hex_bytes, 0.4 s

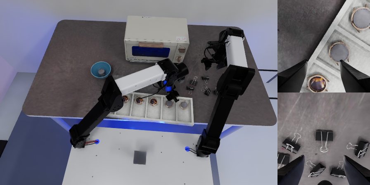R 426 752 581, 0 100 1, 99 0 10, 58. L 164 770 429, 16 98 8, 42 1 -91, 49. Camera 857, 1 87 49, 100 -2 0

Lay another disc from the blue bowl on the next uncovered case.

80080080080080080055B48206778685B7157976D9
